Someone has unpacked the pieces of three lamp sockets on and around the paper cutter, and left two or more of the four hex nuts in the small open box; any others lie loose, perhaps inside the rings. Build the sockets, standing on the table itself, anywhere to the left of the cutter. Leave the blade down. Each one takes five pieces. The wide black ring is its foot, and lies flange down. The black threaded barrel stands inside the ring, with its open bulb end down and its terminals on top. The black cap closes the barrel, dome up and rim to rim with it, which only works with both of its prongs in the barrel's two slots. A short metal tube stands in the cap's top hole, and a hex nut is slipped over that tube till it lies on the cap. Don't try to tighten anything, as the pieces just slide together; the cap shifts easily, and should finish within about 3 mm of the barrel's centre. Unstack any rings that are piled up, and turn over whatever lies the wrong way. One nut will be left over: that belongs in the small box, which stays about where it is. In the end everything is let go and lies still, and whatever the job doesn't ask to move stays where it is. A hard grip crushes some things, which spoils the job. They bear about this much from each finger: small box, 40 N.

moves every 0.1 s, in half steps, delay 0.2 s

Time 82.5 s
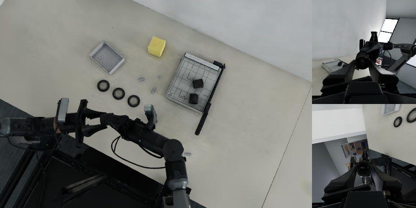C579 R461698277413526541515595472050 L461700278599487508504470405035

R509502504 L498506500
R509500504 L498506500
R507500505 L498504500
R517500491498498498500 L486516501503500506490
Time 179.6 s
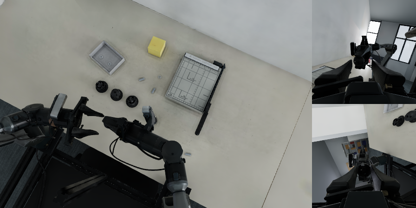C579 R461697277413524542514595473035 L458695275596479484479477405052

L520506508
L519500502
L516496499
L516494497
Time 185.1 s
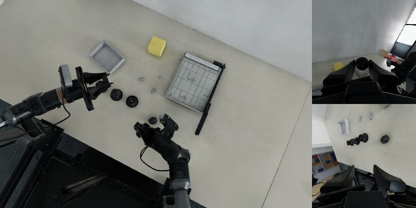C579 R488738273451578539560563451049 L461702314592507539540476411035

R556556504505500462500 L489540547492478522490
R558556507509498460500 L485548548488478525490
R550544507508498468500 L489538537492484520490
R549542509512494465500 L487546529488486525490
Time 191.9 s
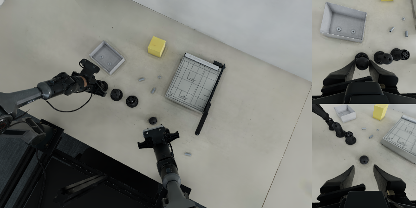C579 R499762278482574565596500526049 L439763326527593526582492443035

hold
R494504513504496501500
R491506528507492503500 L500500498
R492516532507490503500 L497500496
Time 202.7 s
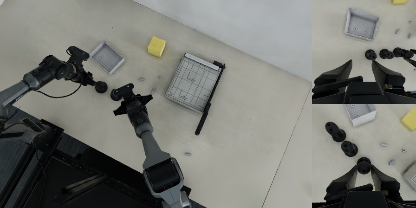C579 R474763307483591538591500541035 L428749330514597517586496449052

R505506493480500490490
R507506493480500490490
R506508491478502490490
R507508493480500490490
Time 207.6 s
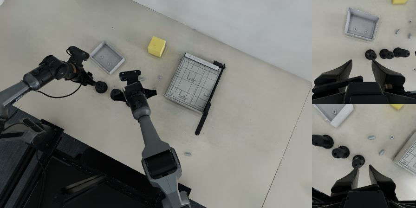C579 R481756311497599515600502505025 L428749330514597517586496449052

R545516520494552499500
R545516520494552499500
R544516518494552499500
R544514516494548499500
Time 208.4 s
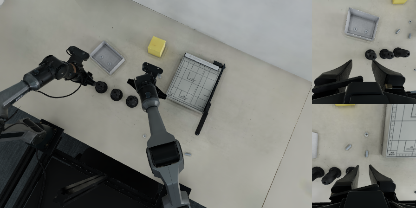C579 R493759316503599510590502456025 L428749330514597517586496449052

R513528504498510498500
R513526506498510500500
R512526508500510500500
R512528508500510500500
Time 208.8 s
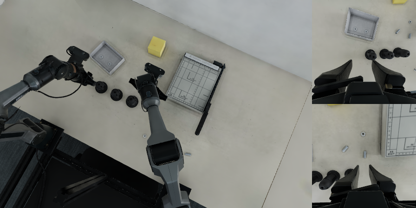C579 R494762316504600509588501452025 L428749330514597517586496449052

R509524506500506500500
R509518504
R507514505
R505512505
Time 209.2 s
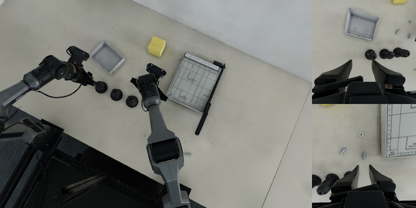C579 R495764316504600508586501449025 L428749330514597517586496449052

R505510503
R505510505
R505508503
R504506501
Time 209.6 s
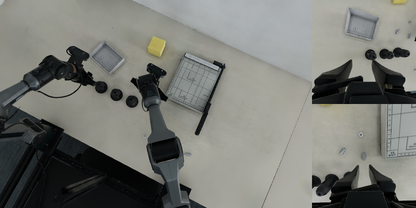C579 R495765316504600508586501449025 L428749330514597517586496449052

hold
hold
hold
hold
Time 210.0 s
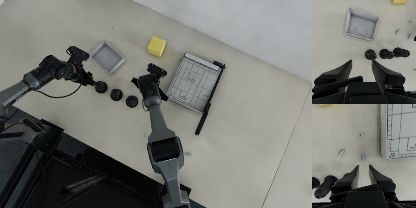C579 R495766316504600508586501448025 L428749330514597517586496449052

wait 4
R497512505502500500500
R494524511504500501500
R494532509
R493532505
R494528501
R494516501
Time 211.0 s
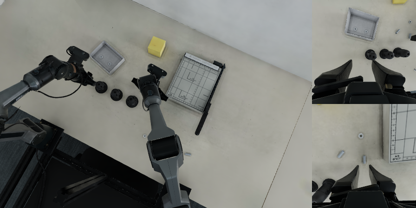C579 R495770318504599510585502448025 L428749330514597517586496449052

R496514501
R496512503500500500500
R498516502
R498514500
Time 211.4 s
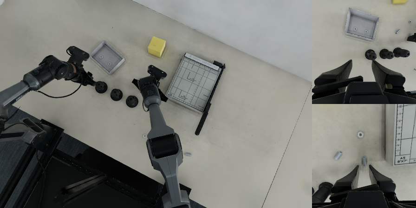C579 R495773318504599510585502448025 L428749330514597517586496449052

R498510500498500500500
R500510498
R500506498
R500504498
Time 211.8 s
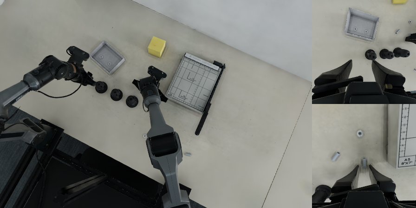C579 R495775318504599509585502448025 L428749330514597517586496449052

R500504498
R500504498
R500506498
R500506498
R500504498
R500504500
R500504500
R500504498
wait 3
R500504500498500498475
R500504500498500498475
R501504496498500498489
R503504493498498498494
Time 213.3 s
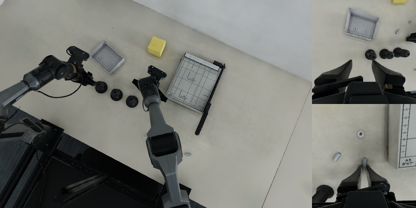C579 R495775318504599510585502448007 L428749330514597517586496449052

R503504495498498498494
R501504496498498498494
R501502496
R501502496
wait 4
R503484495500498498494
R507466493500494498494
R511450502509486496494
R511432514522478496494
R513422526534472498494
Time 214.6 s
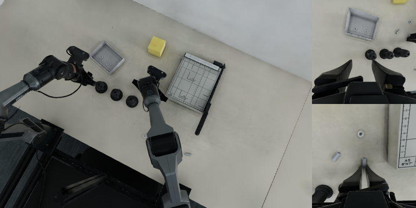C579 R496775317505600508587500451007 L428749330514597517586496449052

R511416537542466498494
R510422533542466498494 L531496490495510493475
R511430524540468496494 L559494480488518488475
R510436519534474498494 L573492476485522487488
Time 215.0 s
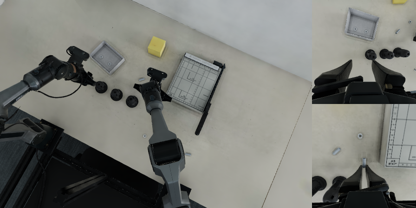C579 R499769316506598520594501467007 L429749330515597517586495449040

R507436515534474498494 L582492470483524485500
R507434513534474498494 L583490466481526483500
R504434511534476498494 L579492466483526485500
R504436509534474498494 L580488462482526483500
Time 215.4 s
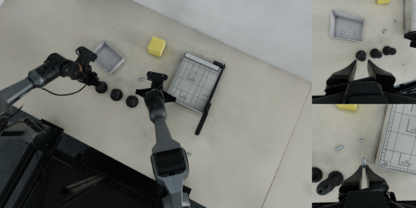C579 R502765314505595531598501482007 L441747326526596506578483440028

R502436508534474496494 L582488460482526483500
R502436508532474496494 L576486461484526483500
R498436509534474496494 L578484459484526481500
R497434507536474495494 L579482456484526481500
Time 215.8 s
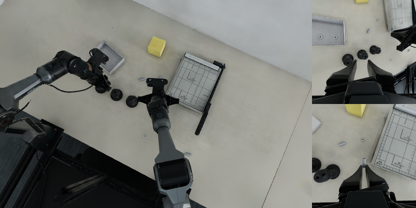C579 R504762311503591541600498497007 L454745321536593494567470432028

R495436507534476498494 L574482459486526480500
R493436505534474498494 L573480457486526480500
R491436504534472498494 L574478453486526478500
R489438504534476498494 L571478454486524480500
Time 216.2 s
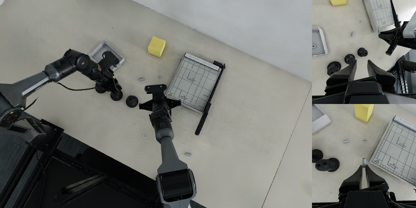C579 R505759308500587550599493511007 L465742315545588483553458426028

R488436500534476498494 L570474452488526478500
R487436498536476497494 L572470450487526476500
R490436500534476496494 L565472455488524478500
R489436494538474495494 L566474453487524476500
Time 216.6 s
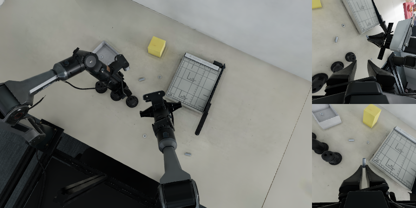C579 R504756304495581558596488525007 L477738309552580471538448423028

R488434492538474495494 L566476451487524476500
R489438494536478495494 L556480455490520480500
R487438494536478495494 L549494460493516485500
R489438494536478495494 L544506465494510491500
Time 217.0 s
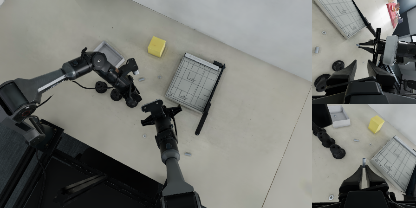C579 R503754299490575566591480537007 L487734303558571461522440423028

R489440494534482496494 L539512468497508493500
R490444500530486498494 L532512477497504494500
R490444502530488496494 L522506488
R491446504529490501494 L515502495
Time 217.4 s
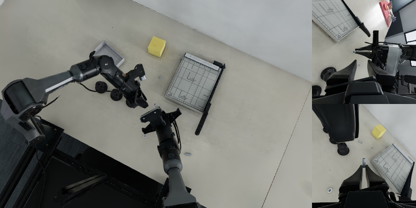C579 R502751295485569571584471546007 L492735298559568456516437424028

R493446503527492501494 L509500496
R493446503527492501494 L509500496
R493448503526492499494 L509500496
R493448503526492499494 L507500497
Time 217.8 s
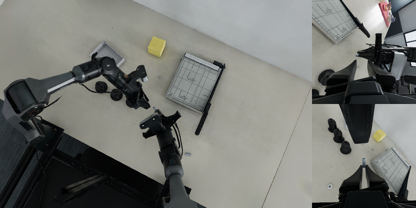C579 R502750292483565574581467548007 L493735297560567457516437424028

R493450505525494501494 L506500497
R494452511521498504494 L504500497
R495452515519500504494
R497454517517500505494
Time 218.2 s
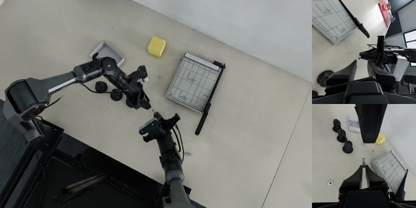C579 R501749290481562576577462551007 L494735297560567456515437424028

R498454519516502507494
R496456519516502507494
R495454517516502507494
R495462517513500506494
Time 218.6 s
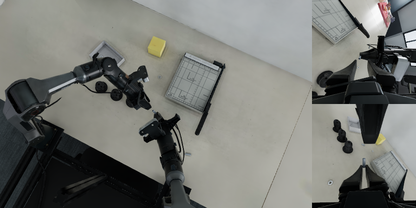C579 R501748290481561577577461550007 L494735297560567456515437424028

R496472513509500504494
R500484508507502503494
R499492504
hold
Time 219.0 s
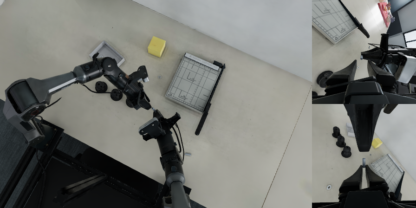C579 R501744292479556580579461548007 L494735297560567456515437424028

hold
hold
hold
hold
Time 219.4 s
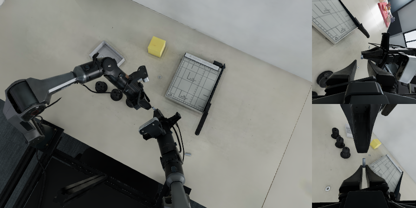C579 R501743293480555581579460547007 L494735297560567456515437424028

hold
hold
hold
L506504501502500500500
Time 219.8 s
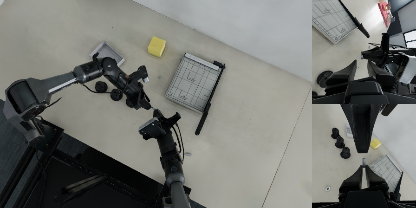C579 R501743293480555581579460547007 L494735297560567456515437424028

L513508502
L518512499
L517512495502500500500
L511510494
L509508494
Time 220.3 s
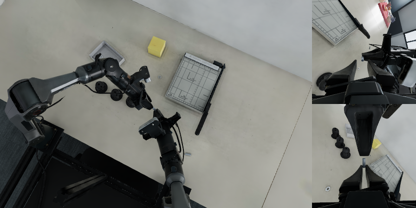C579 R501743293480555581579460547007 L496737297560567457515437424028

L511508494
L511510492
L511512492500500500492
L509510492500500500492
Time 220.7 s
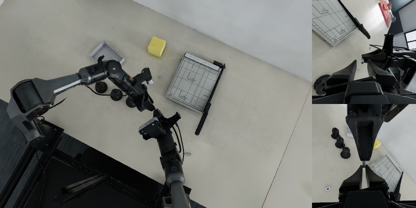C579 R501743293480555581579460547007 L498739296560567457515438423028

L505508493
L503504495
L500504498
L498504498
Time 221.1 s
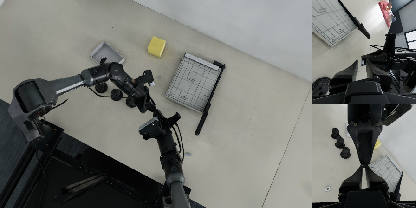C579 R501743293480555581579460547007 L499740295560567457515438423020

L498504498
L498504498
L498504498498500500480
L498504498498502500480
L498502498498502502495
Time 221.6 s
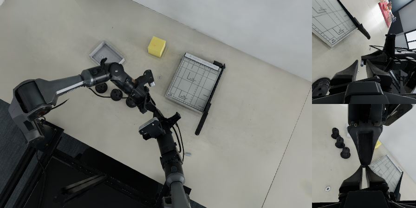C579 R501743293480555581579460547007 L499740295560567457515438423007

L498502498498502502495
L498502498498500500495
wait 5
R500500500500500500516
R500502500500500500516
R500502500500498500511
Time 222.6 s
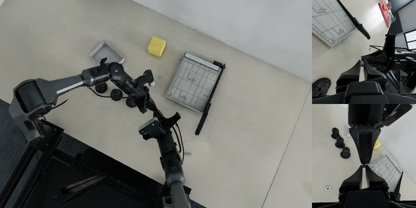C579 R501743292480555581579460547010 L499740295561567457515437423006

hold
L502494502
L502494502
L502494502
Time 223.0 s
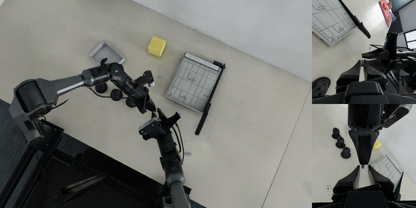C579 R500743292479555581578460548021 L498741294560567456515437424006

R507500482494504503500 L483492507503500504495
R512500465489506504500 L464488515504498509495
R518494458489510506500 L444500529512490518495
R523494459489512506500 L433512541519482525495
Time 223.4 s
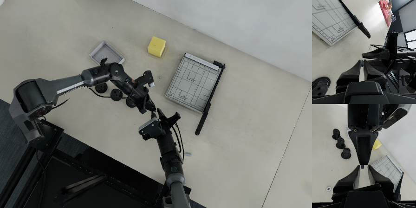C579 R501742291479555581580462547021 L497740294559568456515438423006

R528500468489516506500 L425528543526480530495
R532506476487520509500 L424536541530478531495
R525512481489516504500 L445526533525484522495
R528518485487520507500 L445522531526484519495
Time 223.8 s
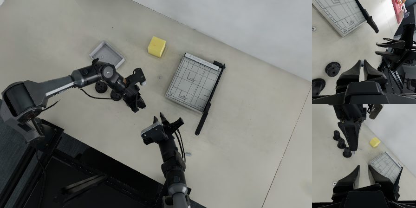C579 R504740287482557580585468543021 L485743299550581468531450419006

R532520486485524509500 L437522531530486519495
R530520488485524509500 L442518527530488517495
R532522488484526513500 L437516532533488514495
R535522489483530516500 L431514536537488513495
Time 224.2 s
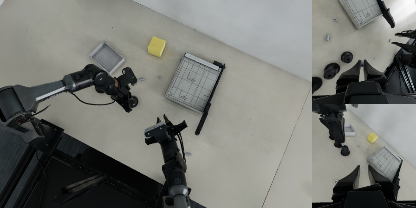C579 R507742286487561578590474535021 L474748303541590483542465416006

R531520490484526513500 L441508534532488510495
R533522490484530513500 L440506536536490507495
R537526491482532514500 L437504541542492504495
R531522492485526509500 L453500533533494502495
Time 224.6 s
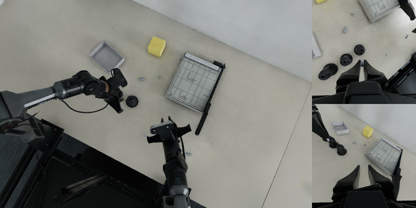C579 R511744285492565576596484523021 L463750307534594501549483415006

R533524490484530513500 L468508535526496499495
R536524487485536515500 L476516535520496496495
R542528484481544518500 L485512527515498495495
R543528482481546520500 L496502519511498496495
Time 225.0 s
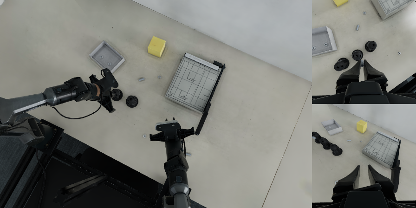C579 R516746284499569572599493509021 L455753311531594515551497414006

R543528478481548518500 L503492514507500495495
R543528478483546516500 L506490511505500495495
R542528476485546515500 L506492509505500495495
R542526476485546515500 L506492509505500495495
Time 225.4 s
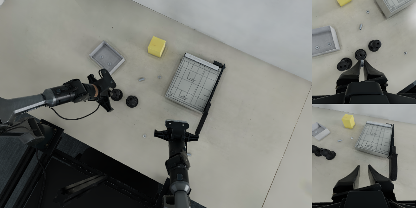C579 R521750281507575565598505483021 L453754313531593518552499414006

R541526472485548515500 L503494507
R539526470482548514500 L501496504
R536526467483548516500
R534526465483548516500
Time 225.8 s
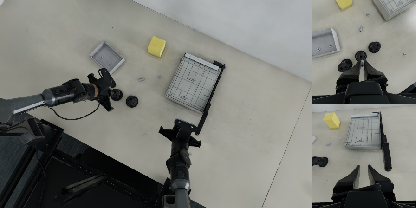C579 R527753278515580558591513460021 L454753314533592519552500414006

R529526462483548518500
R525526461483548518500
R523526459481548518500
R520526457481548518500
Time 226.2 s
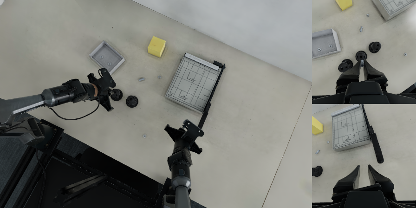C579 R531756274520586548576518437021 L454753314533592520551500414006

R516526456481548518500
R514526455481548516500
R509524453481548516500
R507524452481548516500
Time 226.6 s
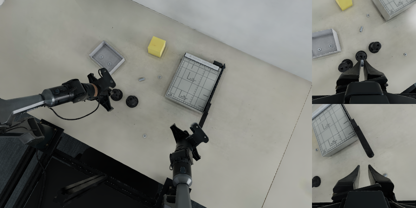C579 R533760269521591536555520419021 L454753314533592520551500414006

R503522451479546518500
R500522449479546518500
R496520450479546518500
R492518449479548518500
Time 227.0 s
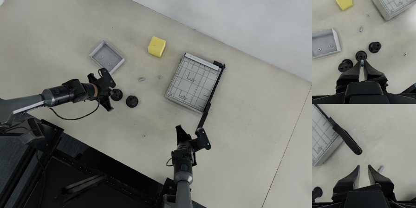C579 R533762263520595525532518407021 L454753314533592520551500414006

R491516453479544516500
R490514457480538514500
R489512461482532512500
R492508469485520509500
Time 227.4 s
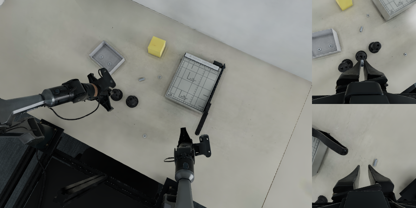C579 R532764258515598514507513401021 L454753314533592520551500414006

R492506471485518507500
R490506471485520509500
R490508469483522509500
R488508468483524509500
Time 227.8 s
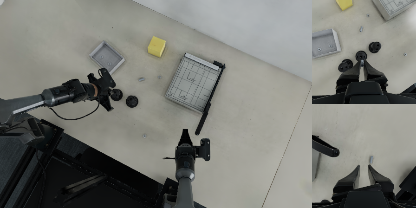C579 R531765256513599508496509400021 L454753314533592520551500414006

R490506471485518507500
R494504477489510504500
R496504480491504504500
R497502482490502502500
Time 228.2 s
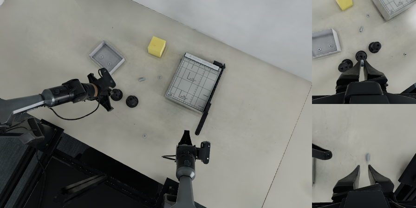C579 R530766254510599504486505401021 L454753314533592520551500414006

R497502482490502502500
R497502482492502502500
R497502486494500501500
R498502492
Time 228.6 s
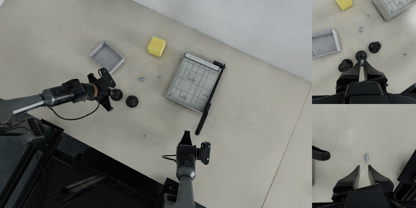C579 R530766253509600502485503401021 L454753314533592520551500414006

R499502494
R499502496
hold
hold
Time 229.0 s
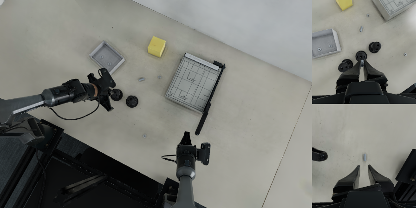C579 R530766252509600501485502401021 L454753314533592520551500414006

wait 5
L507504505
L514506510
L517512513
L517514515
L513510514
L510510512
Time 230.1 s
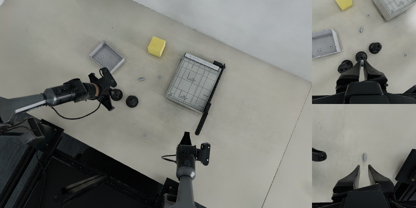C579 R530766252509600500485502401021 L455754315533592520552500414006

L510510510
L509512506
L507510505
L507510503
